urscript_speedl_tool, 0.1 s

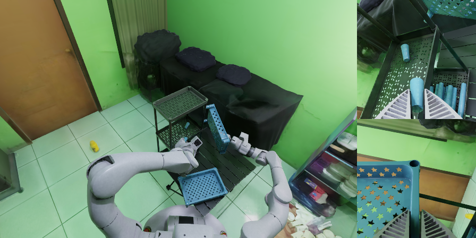R 279 957 803, -84 -6 54, 5 98 20, 13. L 55 864 653, 1 60 80, 68 58 -45, 17. Camera 1187, 2 72 70, 100 -2 0

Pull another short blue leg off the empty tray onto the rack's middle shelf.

speedl(in_tool([0.000, 0.000, 0.000, 0.00, 0.00, 0.00]), a=5) # right
rq_move(255) # right
speedl(in_tool([0.019, -0.034, 0.047, 0.08, -0.05, 0.00]), a=5) # left
rq_move(246) # left
